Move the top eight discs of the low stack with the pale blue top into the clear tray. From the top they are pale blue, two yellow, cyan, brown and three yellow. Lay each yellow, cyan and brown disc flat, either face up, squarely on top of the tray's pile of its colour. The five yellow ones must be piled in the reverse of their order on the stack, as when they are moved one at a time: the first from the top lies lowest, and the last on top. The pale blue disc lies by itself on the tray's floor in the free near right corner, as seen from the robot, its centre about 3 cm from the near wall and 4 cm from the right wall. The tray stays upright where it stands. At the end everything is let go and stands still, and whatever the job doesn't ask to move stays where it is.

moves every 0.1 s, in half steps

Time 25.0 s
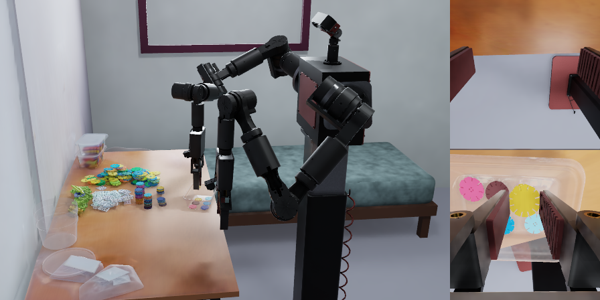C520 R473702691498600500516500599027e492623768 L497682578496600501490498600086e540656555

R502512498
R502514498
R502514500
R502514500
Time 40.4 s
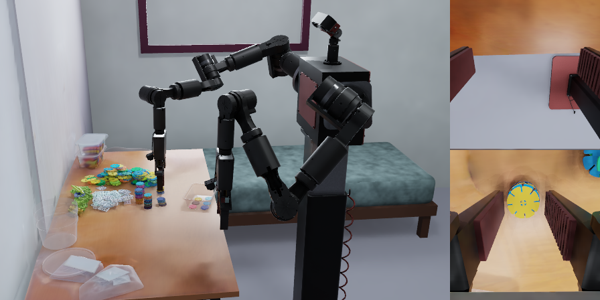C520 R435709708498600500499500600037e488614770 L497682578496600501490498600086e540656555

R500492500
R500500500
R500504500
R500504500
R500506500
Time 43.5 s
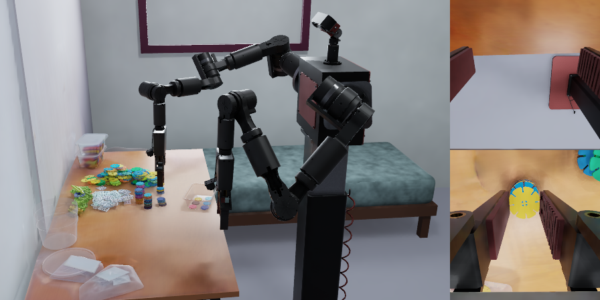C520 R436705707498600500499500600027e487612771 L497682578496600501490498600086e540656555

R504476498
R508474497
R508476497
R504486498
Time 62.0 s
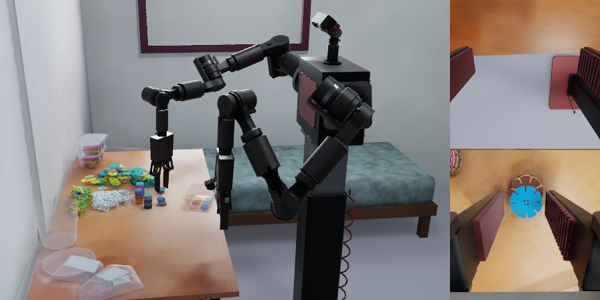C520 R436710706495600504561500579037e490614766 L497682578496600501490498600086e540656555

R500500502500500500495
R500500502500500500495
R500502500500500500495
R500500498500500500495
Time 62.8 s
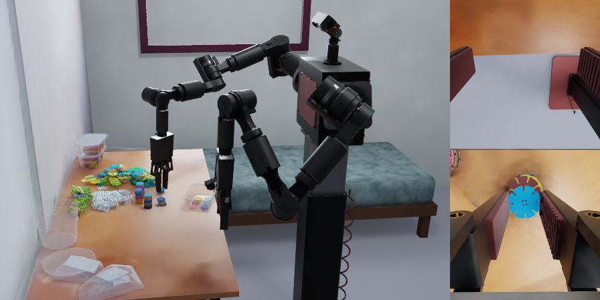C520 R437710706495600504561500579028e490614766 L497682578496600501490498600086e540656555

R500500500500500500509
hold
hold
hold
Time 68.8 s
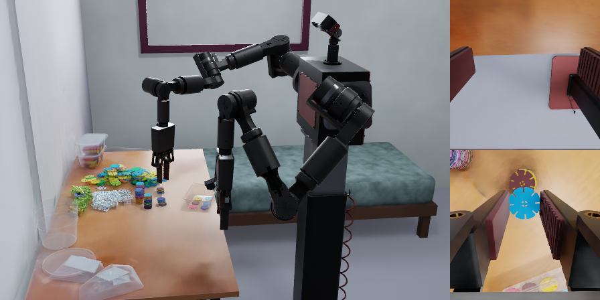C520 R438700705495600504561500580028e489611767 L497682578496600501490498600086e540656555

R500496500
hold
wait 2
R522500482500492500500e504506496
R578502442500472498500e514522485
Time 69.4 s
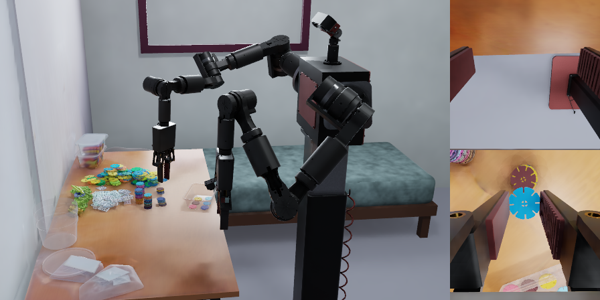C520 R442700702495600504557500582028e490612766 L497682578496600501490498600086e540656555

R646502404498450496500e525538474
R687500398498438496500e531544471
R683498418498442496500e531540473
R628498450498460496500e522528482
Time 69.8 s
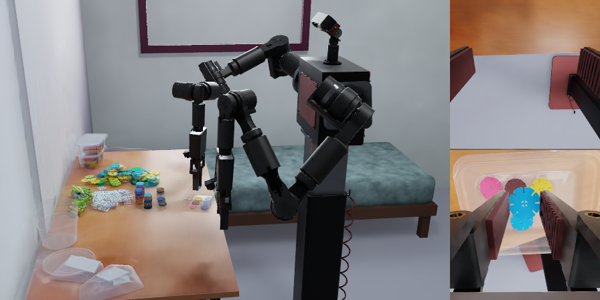C520 R476699684497600501521500598028e495619761 L497682578496600501490498600086e540656555

R556498480498482498500e509512493
R510500497
hold
hold
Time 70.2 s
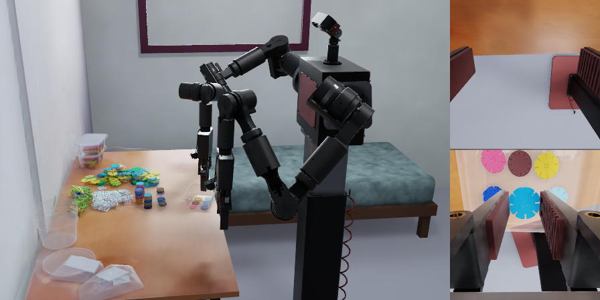C520 R480699683498600500516500599028e496621761 L497682578496600501490498600086e540656555

hold
R504510498
R506518497
R506520497
R504512496
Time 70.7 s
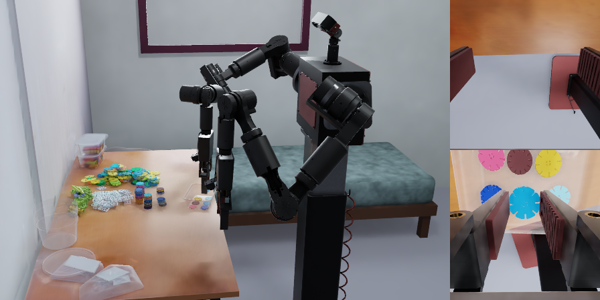C520 R481702683498600500516500599028e496622761 L497682578496600501490498600086e540656555

R502512498
R502514498
R502516500
R502514498
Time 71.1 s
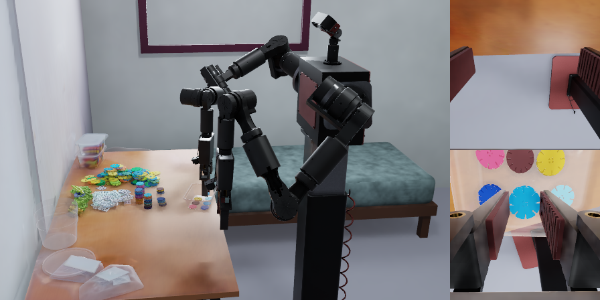C520 R481705682498600500516500599028e497623760 L497682578496600501490498600086e540656555

R502512498
R502510500
R502510500
R502510500
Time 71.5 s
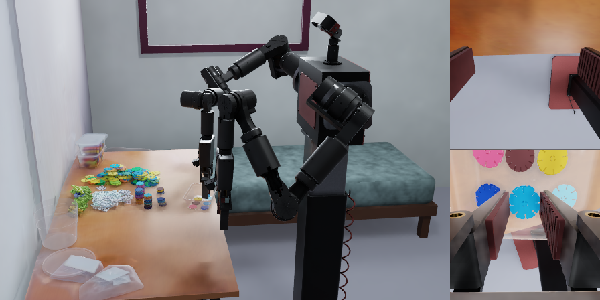C520 R482707682498600500516500599028e497624760 L497682578496600501490498600086e540656555

R502510500
R500508500
R500506498
R500506498
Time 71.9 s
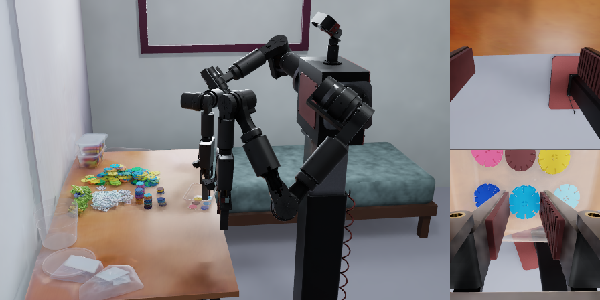C520 R482708682498600500517500599028e498625760 L497682578496600501490498600086e540656555

R502504500
R502504500
R500506500
R500506500
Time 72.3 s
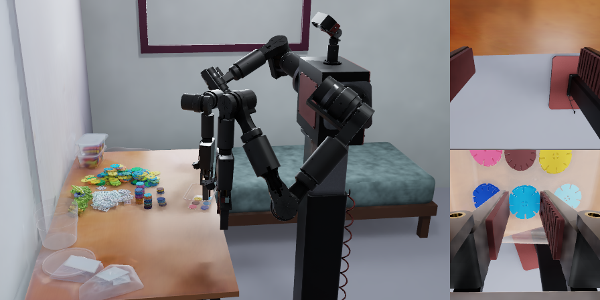C520 R482709682498600500517500599028e498625760 L497682578496600501490498600086e540656555

R500504500
R500504500
R500506500
R500506500
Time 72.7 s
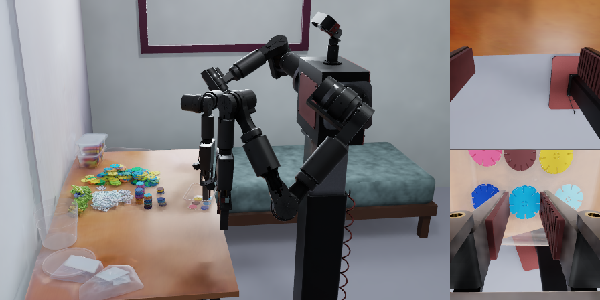C520 R482710682498600500517500599028e498625760 L497682578496600501490498600086e540656555

R500506500
R500504500
R500504500
hold
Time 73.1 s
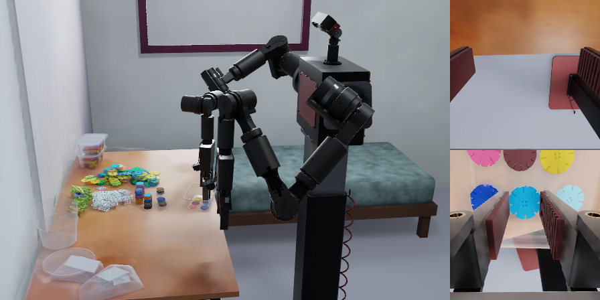C520 R482711682498600500517500599028e498626760 L497682578496600501490498600086e540656555

hold
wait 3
R500506500
R500510500
R500508500
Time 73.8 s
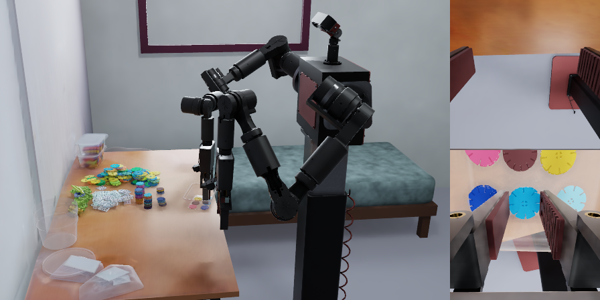C520 R482712682498600500517500599028e498626760 L497682578496600501490498600086e540656555

R500506500
hold
hold
R500500500500500500514
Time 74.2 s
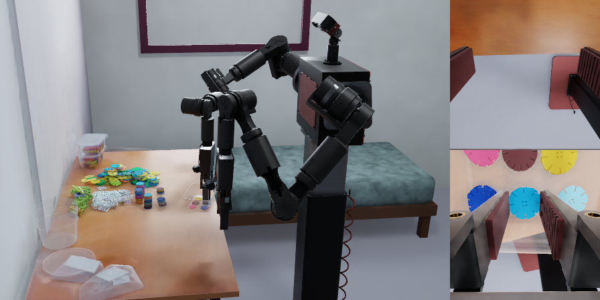C520 R482713682498600500517500599029e498627760 L497682578496600501490498600086e540656555

R500500500500500500510
R500500500500500500507
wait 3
R500492500
R500482500
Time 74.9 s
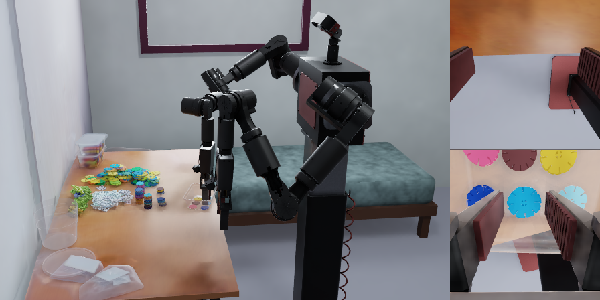C520 R482712682498600501516500599038e498626760 L497682578496600501490498600086e540656555

R500474500
R498472500
R498470500
R498470500
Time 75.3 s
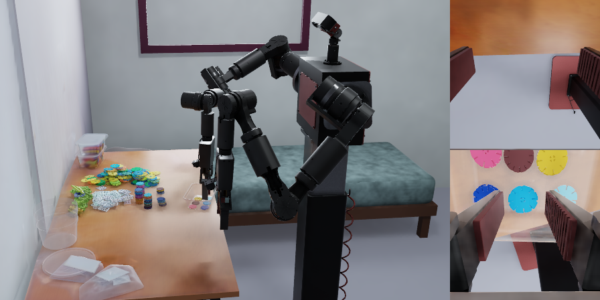C520 R482707682497600501516500599038e497624760 L497682578496600501490498600086e540656555

R498470500
R498472500
R496472502
R494472503
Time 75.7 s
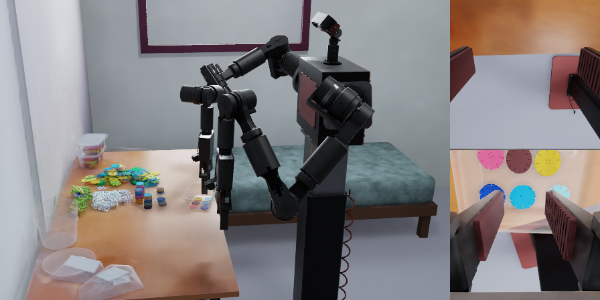C520 R481701683497600501516500599038e496621760 L497682578496600501490498600086e540656555

R492472503
R492472501
R494470503
R494472503
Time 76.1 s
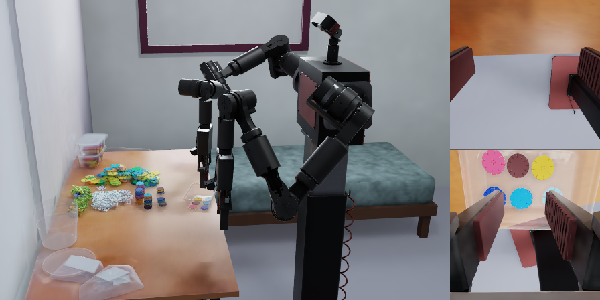C520 R480695684497600501517500599038e495619760 L497682578496600501490498600086e540656555

R496482502
R498494500
hold
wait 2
R490502503e498500504
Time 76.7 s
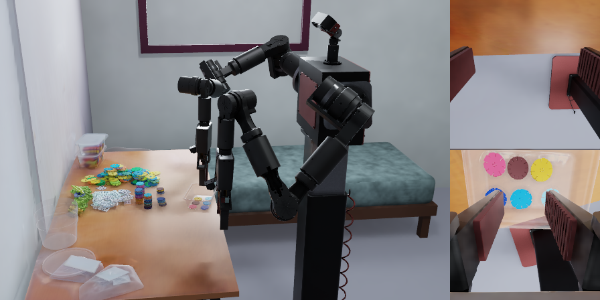C520 R479694684497600501517500599038e495618760 L497682578496600501490498600086e540656555

R463510510500496500500e493496509
R427520525500492500500e486492517
R399528540500492498500e482488522
R380532556500492498500e479486526
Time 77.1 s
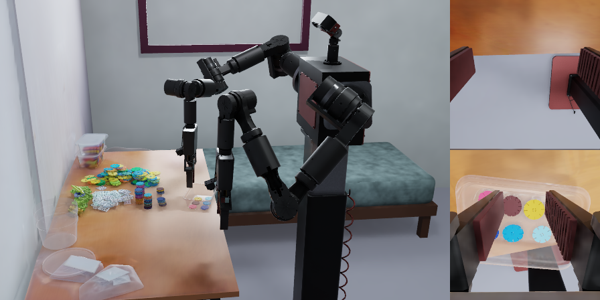C520 R463698689499600500508500600038e492616764 L497682578496600501490498600086e540656555

R373532568500490500500e479484530
R378530576500490502500e479484530
R392526578500494502500e481486528
R417520564500496502500e486488521
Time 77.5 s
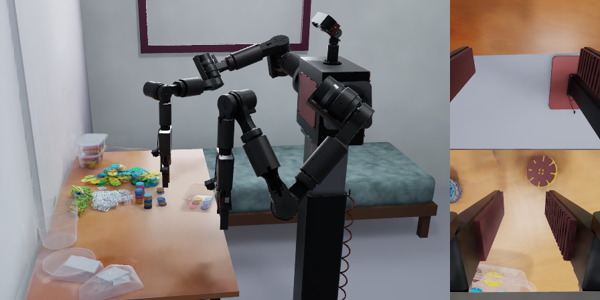C520 R439705704497600500499500600038e488613769 L497682578496600501490498600086e540656555

R450512541e493492511
R480506518e498496504
R496502504
hold
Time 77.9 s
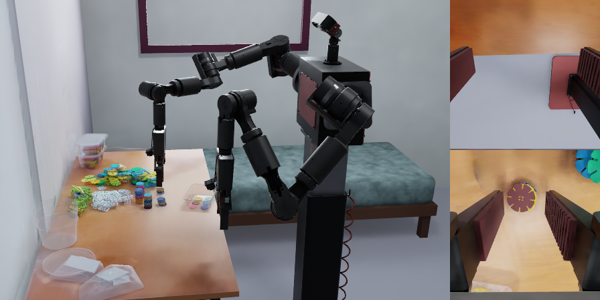C520 R435706708497600500500500600038e487612771 L497682578496600501490498600086e540656555

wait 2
R500504500
R500508500
R500510502
R500508502
R500508500
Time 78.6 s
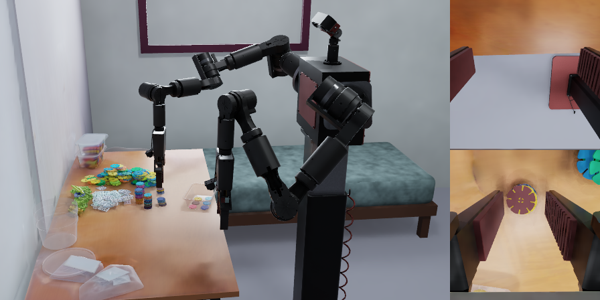C520 R435707708497600500500500600038e487613771 L497682578496600501490498600086e540656555

R500508500
R502506500
R502504500
R500504500
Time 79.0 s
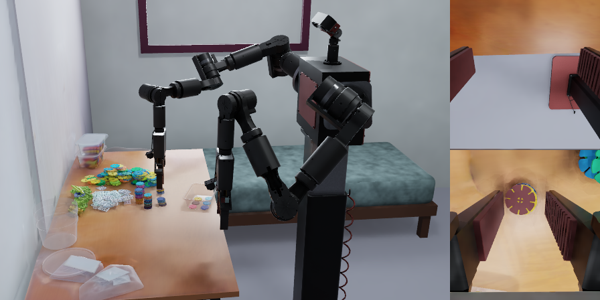C520 R435708708497600500500500600038e488613771 L497682578496600501490498600086e540656555

R500506500
R500506500
R500504500
R500504500
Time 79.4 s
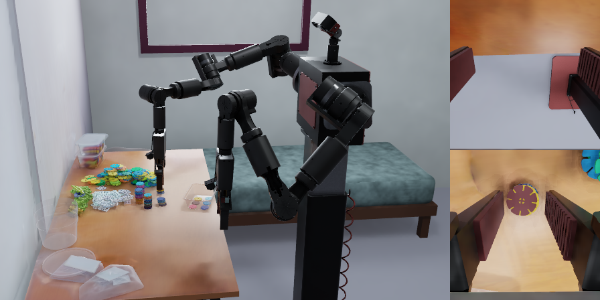C520 R435709708497600499500501600038e488614771 L497682578496600501490498600086e540656555

R500506500
R500506500
R500504500
R500506500
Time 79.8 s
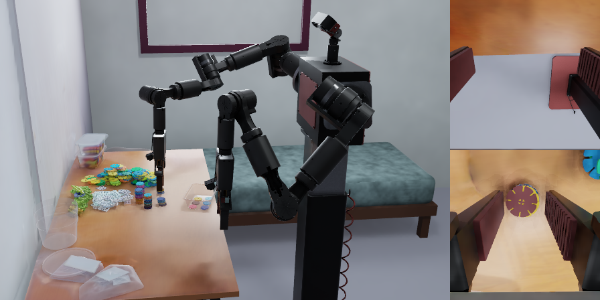C520 R435710708497600499500501600038e488614770 L497682578496600501490498600086e540656555

R500506500
hold
hold
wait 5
R500500500500500500495
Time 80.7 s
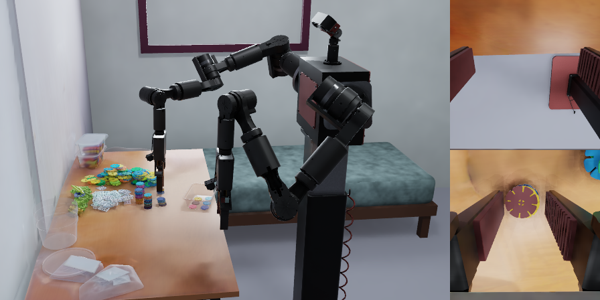C520 R435711708497600500500500600037e488614770 L497682578496600501490498600086e540656555

R500500500500500500495
R500500500500500500495
R500500500500500500495
R500500500500500500495
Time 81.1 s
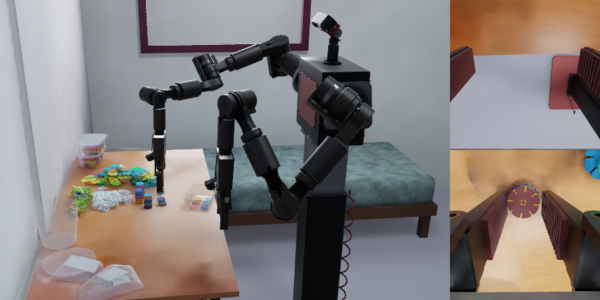C520 R435711708497600500500500600031e488614770 L497682578496600501490498600086e540656555

R500500500500500500495
R500500500500500500495
R500500500500500500495
R500500500500500500495
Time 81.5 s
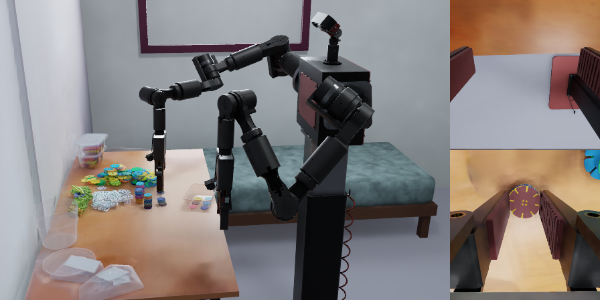C520 R435711708497600500500500600027e488614770 L497682578496600501490498600086e540656555

R500500500500500500509
hold
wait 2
R500490500
R500482500
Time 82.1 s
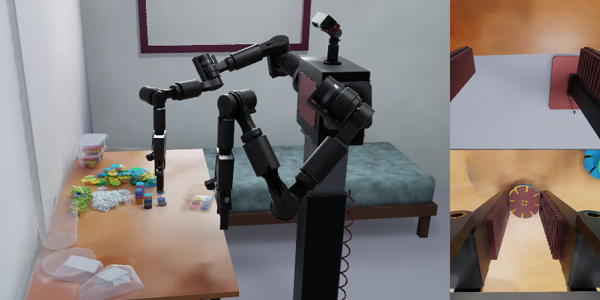C520 R435710708497600500500500600027e488614770 L497682578496600501490498600086e540656555

R502476500
R500472498
R500470498
R504472496
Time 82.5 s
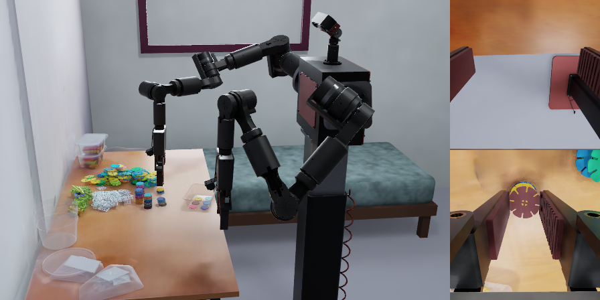C520 R435705708497600500500500600027e487612771 L497682578496600501490498600086e540656555

R507472495
R507472493
R504482496
R502492498
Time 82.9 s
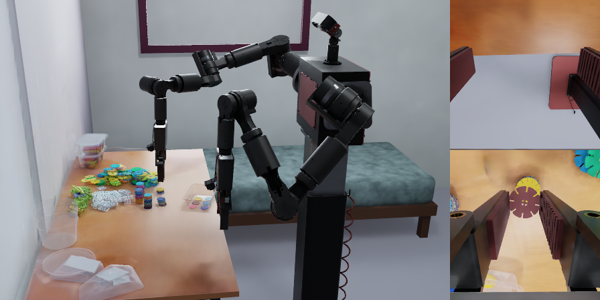C520 R436700706497600500499500600027e487610771 L497682578496600501490498600086e540656555

hold
hold
hold
R509500493e503500494
R531502473500504500500e507506487
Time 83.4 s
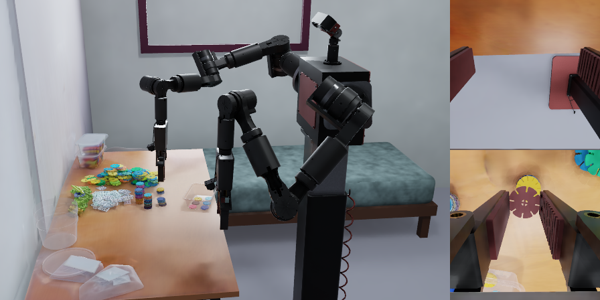C520 R437700706497600500500500600027e487610771 L497682578496600501490498600086e540656555

R561502452500508498500e515514475
R587502434502510498500e521518466
R600500428502512500500e524520462
R606498428500512500500e525522466
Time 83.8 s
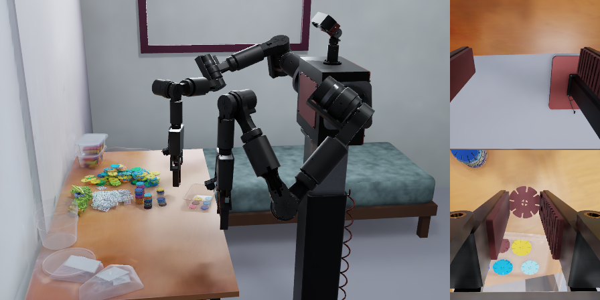C520 R456700692498600501512500599027e491614764 L497682578496600501490498600086e540656555

R599498436498510500500e523520472
R583498452498508502500e520516478
R551496471e514510485
R521498488e507504491
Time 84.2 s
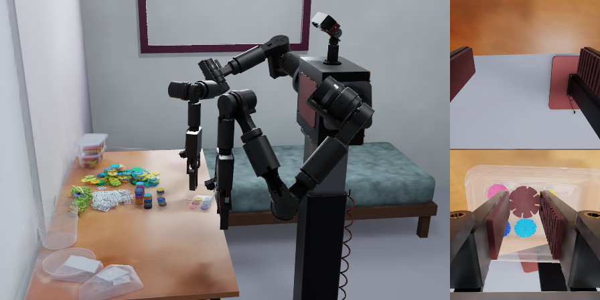C520 R470699684497600500516501599027e494617761 L497682578496600501490498600086e540656555

R504500496
hold
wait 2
R502510498
R504518496
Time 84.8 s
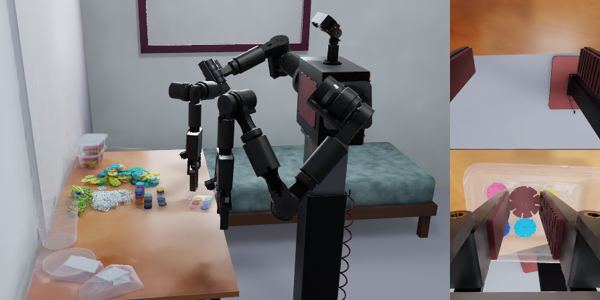C520 R470700684497600500516501599027e495618760 L497682578496600501490498600086e540656555

R506520497
R504512498
R502512500
R502514498
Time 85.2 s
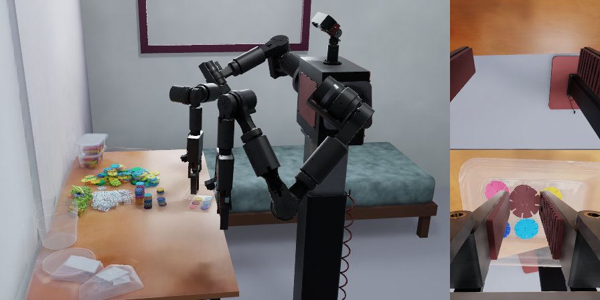C520 R471703683497600500516501599027e495619760 L497682578496600501490498600086e540656555

R502516498
R502514500
R502514500
R502512498
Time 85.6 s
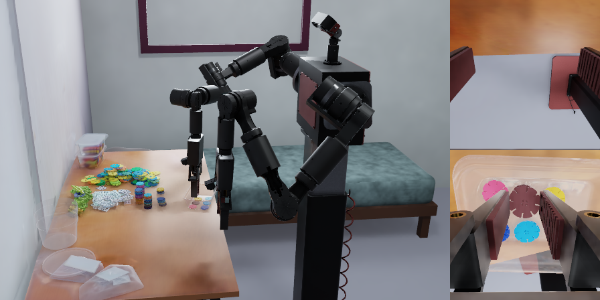C520 R471706683497600500517501599027e496620760 L497682578496600501490498600086e540656555

R502510498
R502510498
R502508500
R502508500
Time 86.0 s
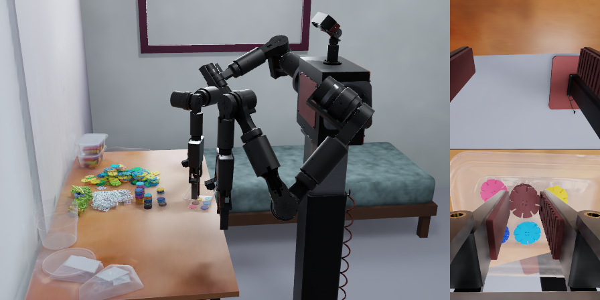C520 R472708683497600500517501599027e496621760 L497682578496600501490498600086e540656555

R500506500
R500506500
R500504500
R500504500
